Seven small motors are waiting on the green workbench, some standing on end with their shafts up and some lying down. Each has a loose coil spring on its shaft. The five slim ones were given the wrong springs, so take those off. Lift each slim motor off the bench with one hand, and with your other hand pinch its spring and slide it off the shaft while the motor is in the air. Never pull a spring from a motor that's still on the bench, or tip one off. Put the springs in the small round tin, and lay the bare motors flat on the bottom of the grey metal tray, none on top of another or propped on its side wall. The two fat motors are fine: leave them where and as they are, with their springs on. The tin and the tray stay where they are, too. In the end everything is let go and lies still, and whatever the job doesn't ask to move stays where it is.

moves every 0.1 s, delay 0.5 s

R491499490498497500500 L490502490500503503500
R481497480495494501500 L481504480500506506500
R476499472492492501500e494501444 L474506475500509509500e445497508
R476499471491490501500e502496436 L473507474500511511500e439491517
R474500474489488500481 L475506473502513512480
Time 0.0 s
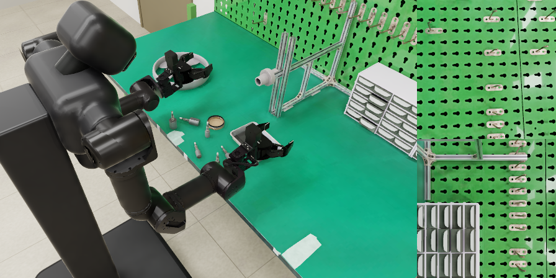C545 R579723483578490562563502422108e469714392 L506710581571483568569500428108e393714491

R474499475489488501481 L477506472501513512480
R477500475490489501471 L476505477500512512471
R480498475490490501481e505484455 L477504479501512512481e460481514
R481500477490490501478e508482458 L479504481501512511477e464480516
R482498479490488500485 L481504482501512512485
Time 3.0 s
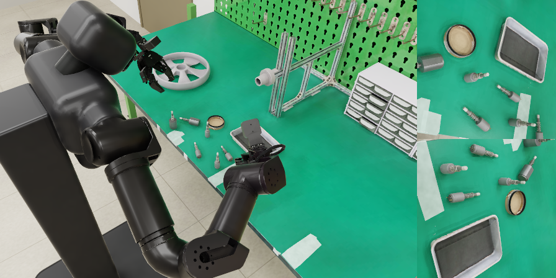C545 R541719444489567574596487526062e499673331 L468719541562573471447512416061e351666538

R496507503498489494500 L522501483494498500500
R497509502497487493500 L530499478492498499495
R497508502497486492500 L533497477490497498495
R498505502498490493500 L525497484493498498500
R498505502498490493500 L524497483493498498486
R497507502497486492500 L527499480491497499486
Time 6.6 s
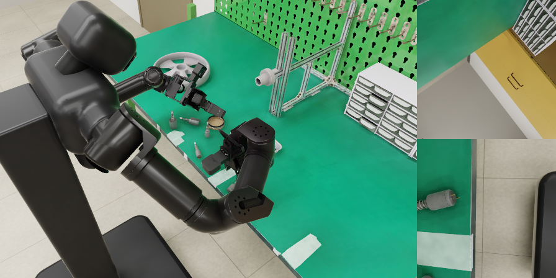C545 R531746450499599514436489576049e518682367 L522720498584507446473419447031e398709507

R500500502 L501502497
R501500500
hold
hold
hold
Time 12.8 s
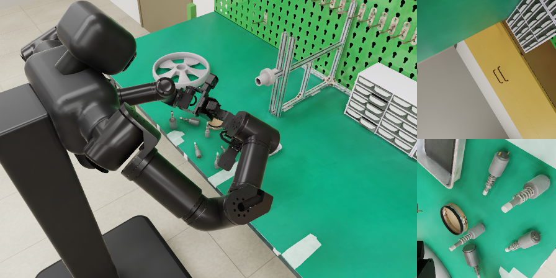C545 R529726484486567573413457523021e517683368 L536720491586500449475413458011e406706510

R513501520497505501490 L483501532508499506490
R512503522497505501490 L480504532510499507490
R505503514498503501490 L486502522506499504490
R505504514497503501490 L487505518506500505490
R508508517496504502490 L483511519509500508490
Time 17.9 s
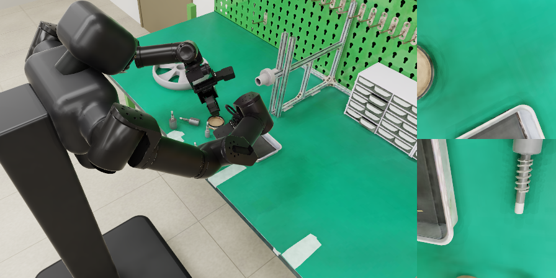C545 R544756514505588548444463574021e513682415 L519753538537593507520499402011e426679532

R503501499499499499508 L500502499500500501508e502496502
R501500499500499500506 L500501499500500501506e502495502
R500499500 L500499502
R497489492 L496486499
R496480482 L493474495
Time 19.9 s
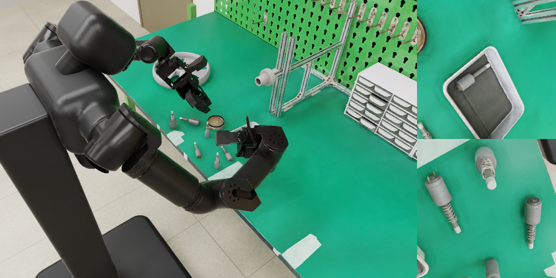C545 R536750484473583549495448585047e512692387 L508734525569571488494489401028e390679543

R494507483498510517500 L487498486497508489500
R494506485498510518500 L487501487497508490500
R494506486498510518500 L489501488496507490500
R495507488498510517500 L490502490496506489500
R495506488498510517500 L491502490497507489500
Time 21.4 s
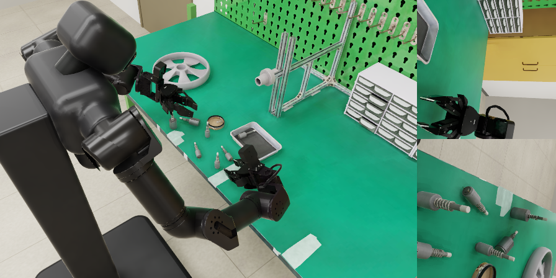C545 R527754464443544570572486568048e500701372 L495725509585513449449496414029e368684536

R498502500
hold
hold
hold
hold
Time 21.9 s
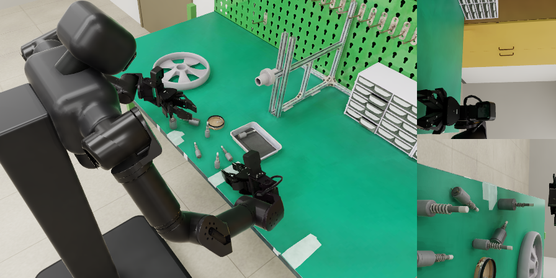C545 R526754463443535575580499561048e497703370 L495725506582501442442500418029e371689532

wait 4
R494505509
R488510518
R482511523
R482510523
R485509520500500500496
R487508517
R491504511500500501486
R494502506500500501487
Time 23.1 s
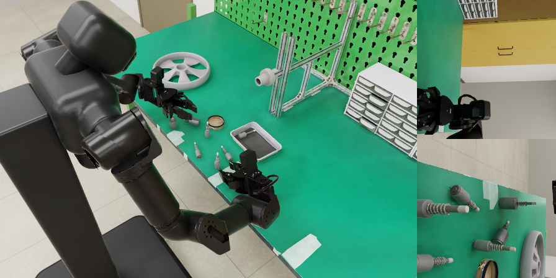C545 R522757467444535575580500560048e496704373 L495725506582500442442500418029e371690532

R498502503500500500460
R499501501500500500465
R500500500500500500478
R500500500500500499481
R500492501500500499481 L510500489
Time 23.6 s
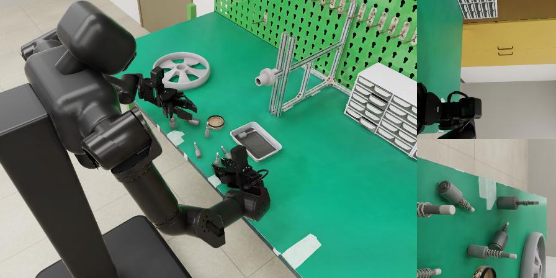C545 R516761475444534575580500560038e494706378 L495725506582500442442500418029e371690532

R500483502500500500481 L520500478
R501479502 L525498470
R504473506 L525497472
R507469511 L524498475
R506476509 L517498484
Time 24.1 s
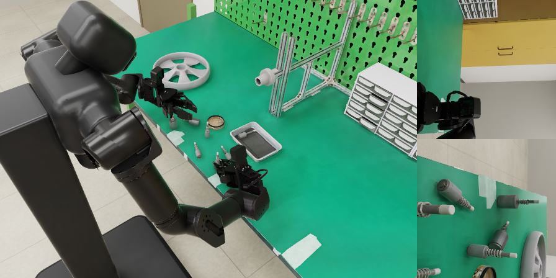C545 R516761476444535575580500560021e494706378 L496725506582500442442500418029e372690532

R507478509 L512499489
R506479509 L510500493
R507478510 L510500492
R505484506 L507500495
R504487504 L505501497
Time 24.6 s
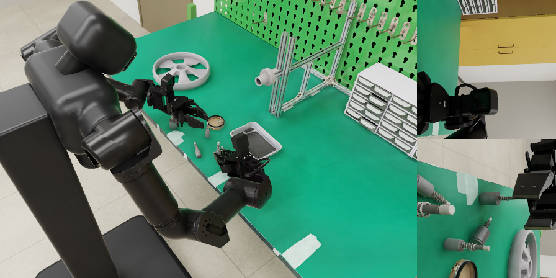C545 R517749480444534575580501560021e495705374 L507725494582500442442500418029e379695529

R503488502 L503501498
R504488502 L502501499
R503490502 L502500499
R503490502 L502500499
R503491501 L502501499
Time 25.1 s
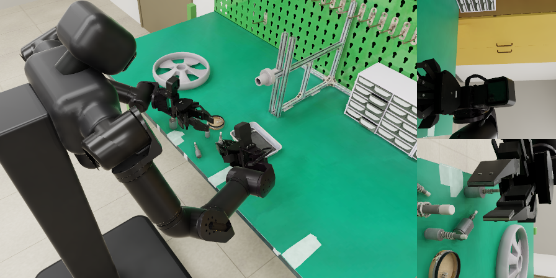C545 R519741484444534575580501560021e497704375 L511725490582500442442500418029e383697527

R503491501 L502501499
R502493501
R502495500
R502497500
R502498499
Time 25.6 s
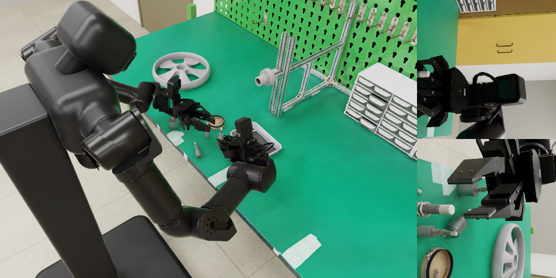C545 R519737485444534575580501560021e498703375 L512725489582500442442500418029e384697527

R502498500
R502498500
hold
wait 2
L508502493
L517504486
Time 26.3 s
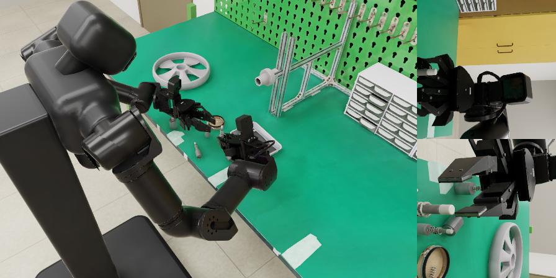C545 R520735485444534575580501560021e498703374 L513725489582500442442500418029e385698527

L520501483
L520500485
L515499489499500500493
L510499493499500500493
L505499497500500500472
L502499499500500500476
L500500500500500500486
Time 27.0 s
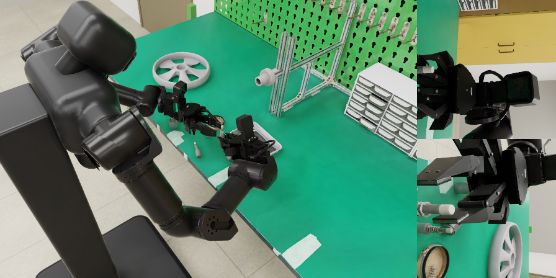C545 R520735485444534575580500560021e498703374 L519726484582500442442500418029e389700524

L500500499500500500489
R500503500 L500495499500500500489
R500505500 L500491499500500500489
R499509500 L500484500
R499511500 L500480501
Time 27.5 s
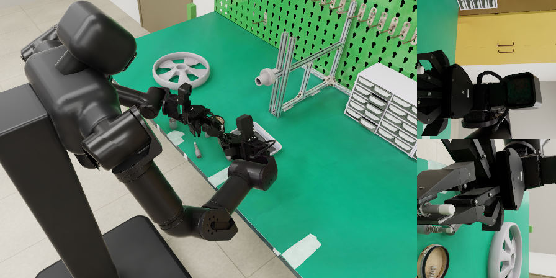C545 R520735485444534575580500560021e498703375 L522726482582500442442499418011e393701523

R499513500 L500477501
R499514501 L500476500
R506510504500497495490 L494480510500499501490
R513505507499494490490 L488485520501498503490
R516500511499493486490 L485495530502496506490
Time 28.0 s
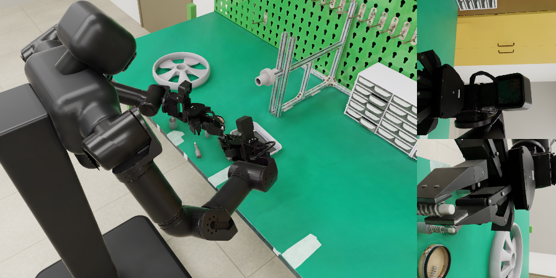C545 R520736485444534575580500560021e498703375 L522723481582501443443499418011e392700525

R515499512500493484490 L486500533502494508490e478486513
R509499508500495490490 L491501524502496506490e485492507
R510499508500494489490 L492504522501496507490
R512501510499492484490 L490510527501494509490
R514499513499491482490 L490514533503493510490
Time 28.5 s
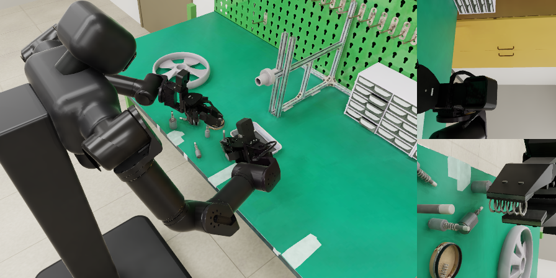C545 R524741486444541572577493564021e501702379 L519715487583504444444497417011e388695530

R515498514499491483490 L491515531503494511490
R515499514500491483490 L493515529503494511490
R515499515500491482490 L494514529503493510490
R514499515499492482490 L495514526502493510490
R514498515499492483490 L495514524502494510490
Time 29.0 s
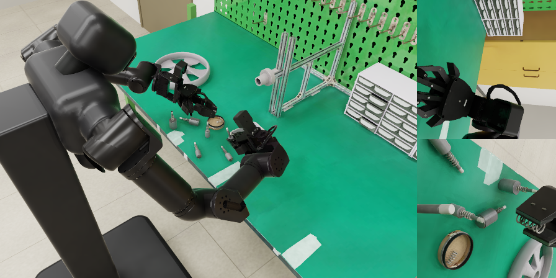C545 R530741490448556565564475573021e507697387 L515719501586519453454492412011e381689535

R513499515500491483490 L496512522503494510490
R513500515499491482490 L497512522503493511490
R512500515499491482490 L497511519502493510490
R512500515500491483490 L498509517502494510490
R511502513499491483490 L498509515502494510490
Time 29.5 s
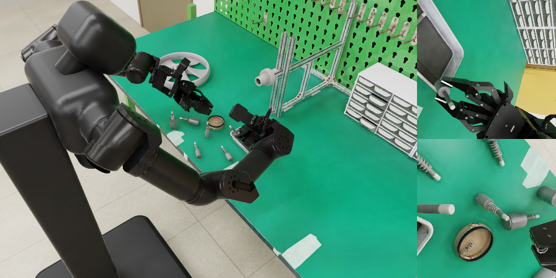C545 R538741496459572556541459582021e513690396 L511728515585538464466488407011e378684539

R510502512499491482490 L500507515503494510490
R508502512499491482490 L500508513503494510490
R507502511499491482490 L500507512502493510490
R505502510499490483490 L500507511502493510490
R505503509499490483490 L501505511502494510490
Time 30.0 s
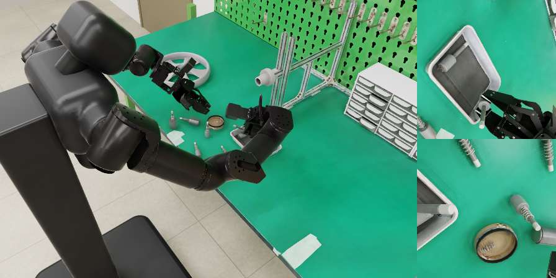C545 R545742502476583550514452586021e517683404 L508736524579556476481486403011e382682541

R505504508499491482490 L501504509502494510490
R504504508500491482490 L501504509502493510490
R503506506499491483490 L501504508502493510490
R504507504499491483490 L501504508502494510490
R503505504499491482490 L501503507502494510490
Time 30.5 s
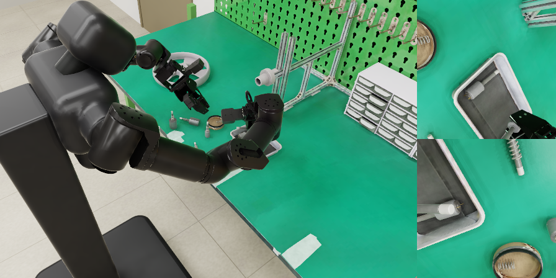C545 R550744507496589546484454587021e518679407 L507742531568572488495489401011e389682541

R502506502499491483490 L501503506502493509490
R498505502499494491490 L503500503501496505490
R499507500499497494490 L502501503501496506490
R501507501500497493490 L500503505502494509490
R498506501500497496490 L501503503501495508490
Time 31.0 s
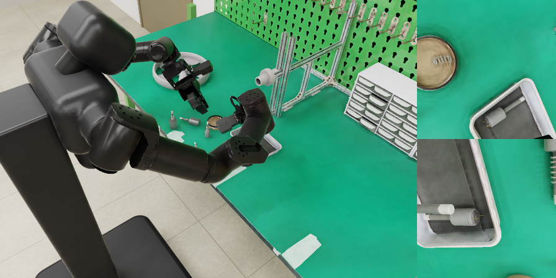C545 R554745511518587546457465583021e518679407 L505745535553585499509494401011e400682540

R498505499 L501502503500497505490
R499503499 L501501503e505493503
R500503499 Le500494504
R500503499 L500500502
R499503499
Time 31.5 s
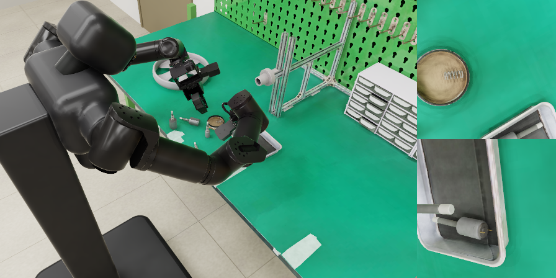C545 R555747512529583548445473579021e519680406 L505748537540592507519500402011e410683537

hold
hold
hold
R500508503 L514504504
R500515506 L527508508
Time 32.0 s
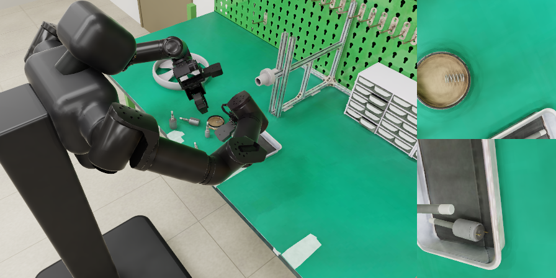C545 R555747512529583548445474579021e518680406 L505748538537593508520500402011e414681537

R499519508499499500490 L535508508
R499512505 L523504505
R502514506 L516507504
R504520508500499500490 L517513505
R502518506 L512514502
R502510504 L506511500
R503503503 L501508500
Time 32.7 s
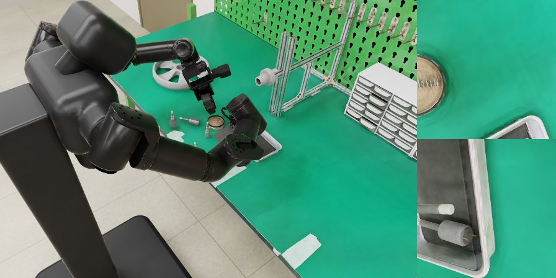C545 R554753513528584547444474579021e516680410 L515751541537593507521500402011e422678535

R501500502 L501505499
R501498502500500500514 L501502499500500500514
R501498501500500500508 L500501499500500500508
R501498501501500500506 L500500499500500500506
hold
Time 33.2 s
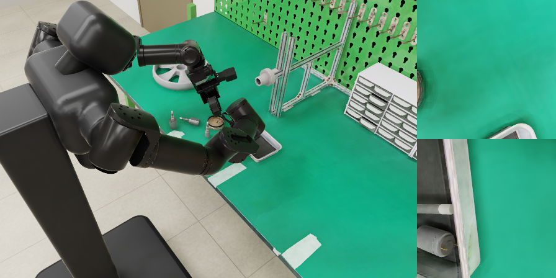C545 R555761516527584547443475578021e514680415 L520757542537593508521500402011e428677532

R497488494 L499487494
R492476488 L498474490
R489475485499496500500 L498468484498499495500
R487481484498491499500e515492475 L497470479496498491500
R490485485498491499500e513491480 L493479479495498492500e472511509
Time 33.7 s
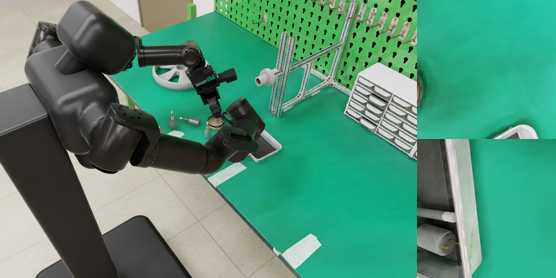C545 R555761516527584548443474578028e514680415 L520758542536593508521500402019e428677532

R492486485498489497508 L493481476494497490507e468514507
R489487485497486497508 L493480475494496487507
R492491489498489498506 L493488480494497490505
R493491489498489498507 L493492482494497490505
R489492485497485497506 L495489480493495486500
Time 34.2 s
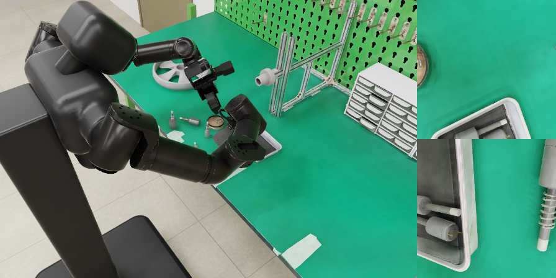C545 R550752510524585548437476574028e519679405 L519745535543590505523495403019e421680534

R489492484496483496509 L493490476491495485500
R489493485496483497506 L492492476491496485500
R489494487496483497507 L493493479491496485500
R491496487496483496500 L493494479491495485500
R491497488496483497500 L493496481491495485500
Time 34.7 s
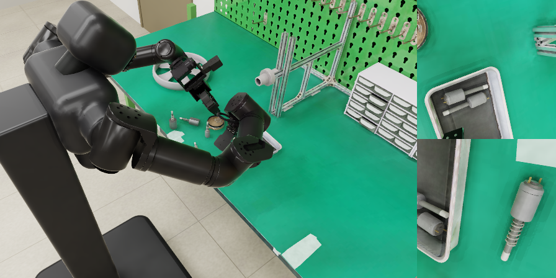C545 R544747504516586548422481559038e523675399 L517736524561579500527479406027e406687535

R491497489496483497500 L494497480491496485500
R492498491496483497500 L494497483491495485500
R491499491496483497500 L495497483491495485500
R492500491496482496500 L496498483490495485500
R492500492496482497500 L497499484490496485500
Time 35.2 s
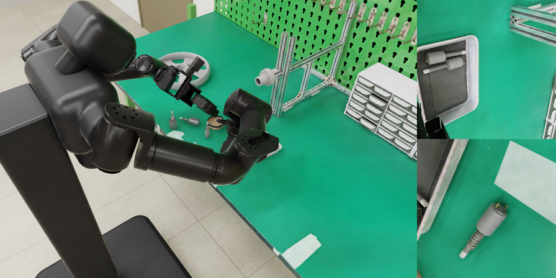C545 R538745497506589545406489533047e527668397 L516730514581558495525457413029e388696529

R493501493496483497500 L497500486491495486500
R493501495496483497500 L498501488491495486500
R492502496497482497500 L499501487490495485500
R494502496497482497500 L499502489490495486500
R494503495496483497500 L499502489490495486500
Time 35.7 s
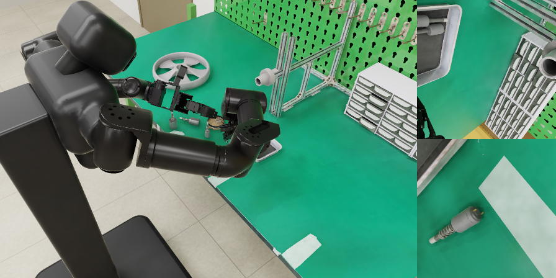C545 R533746492496592539400495503048e529662398 L515726507595531496516438423029e375703518

R495502497496484497500 L500501491491495486500e505512464
R497501499498489498500 L500503493494497492500
R498501499499493498500 L501503496494497491500
R496503498498494499500 L502498497493495486500
R496502499499496499500 L503502494493496490500
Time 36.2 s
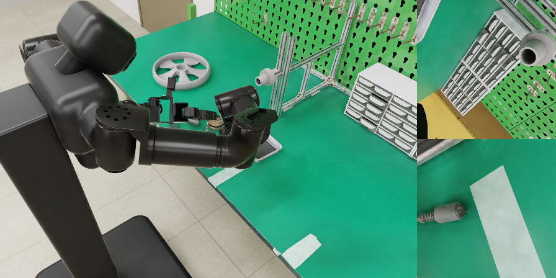C545 R530747489490595531404499472048e530657401 L515724502600502502503424435029e372709502

L504503493495498494500e511503492
L502500498498499496500e507501501
L502500497
hold
hold
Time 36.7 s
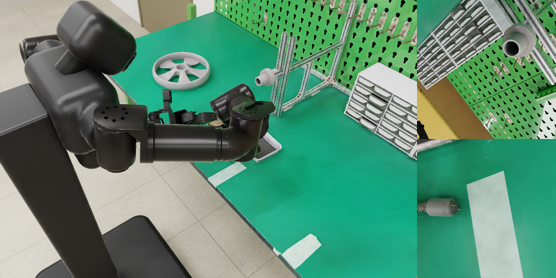C545 R528749487488596525410500457048e530654403 L516723499598481509490417445029e375713489

hold
R503512497
R505524493
R503532491
R500532495
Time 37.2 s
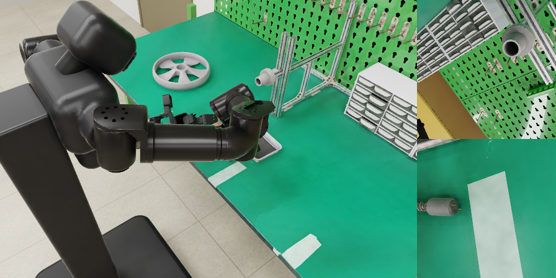C545 R528748488488596525410500456048e530654403 L516723498597477511487416447029e378714488

R498526500499501501496
R496521502
R497514502499501501485
R497510501499500501487
R497505501500500500460
R497503500500500500466
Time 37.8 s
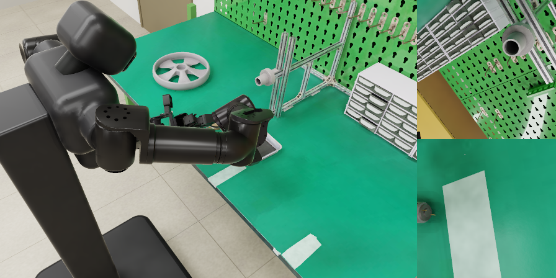C545 R530759486489596526410501456048e528659404 L516723498597477511486416447029e378714488

R497502500500500501479
R498502499500500501481
R498489500501500502481
R498476500501501503481
R501463505507502506490
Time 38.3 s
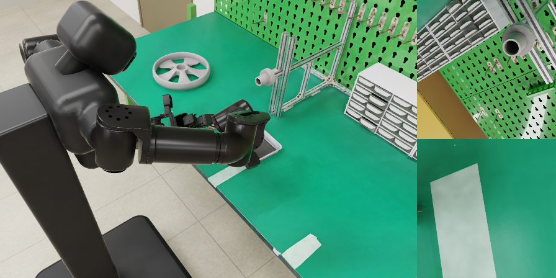C545 R530764487489596525410501457021e527661406 L516723498597477511486416447029e378714488

R502458508512503510490
R503462506512505512490
R503466506512505512490
R502468507513504512490
R502470505513504513490
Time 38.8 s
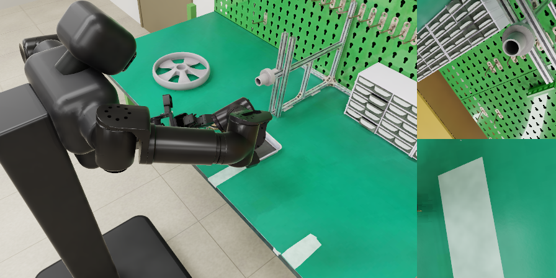C545 R528759487485595527410498457020e528660403 L516723498597477511486416447029e378714488

R501471504512504513490
R501471504512504513490
R501471503509503509490
R502473502506502506490
R500482502503501503490
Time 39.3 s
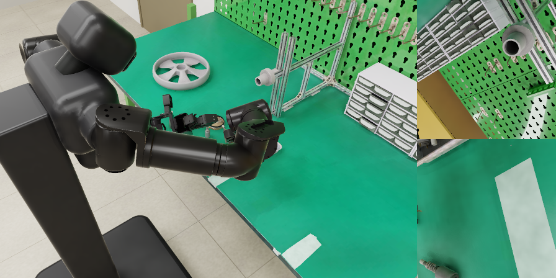C545 R528741490469582548408487462020e531657390 L516723498597477511486416447029e378714488

R501492502
R500497501
R501498501
R501498501
R501498501
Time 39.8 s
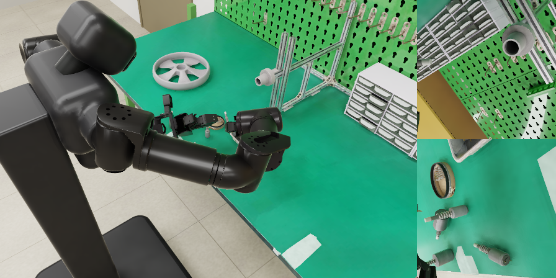C545 R528728492459567561410477464020e531657382 L516723498597477511486416447029e378714488

R501498501
hold
hold
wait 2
L511499501
L521498501499499500500
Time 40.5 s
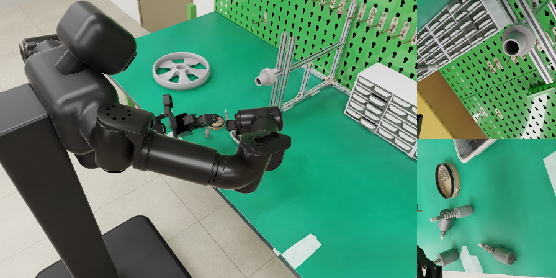C545 R528727492459567562410478464020e531656381 L516723498597477511486416447029e379714487

L526495502
L525494502e524500512
L518495503500500500493e518498516
L512496501501501500493
L506500500500501500473
L502501500500500500477
L501500499500500500487e502498510
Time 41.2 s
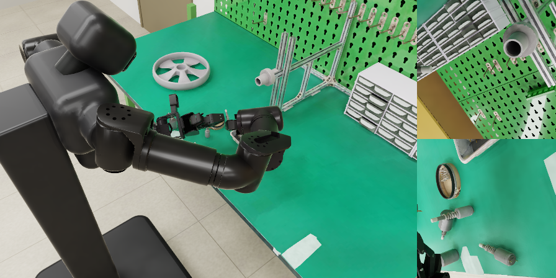C545 R528727492459567562409478464020e531656381 L524722499597477513487415448029e384715487

L501500499500500500489e502497513
R500501498 L500498502501501501489
R501503496 L498496506501500501489
R501504493 L496493513
R502507490 L495491517
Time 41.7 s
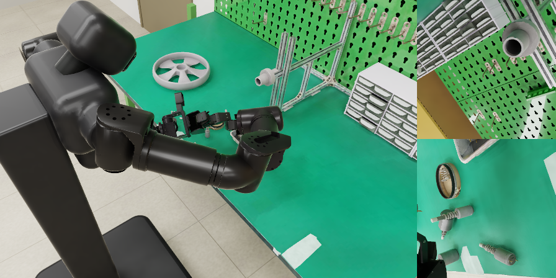C545 R528727492459567562410478464020e531656381 L528721499596477513487415449011e389714491

R502509489 L495490521
R502509489 L494490521e494493522
R509506494498504501490 L488493521501501502490e486491527
R516503499496509502490 L481498519503502505490
R519503506494512502490 L478505521506503511490
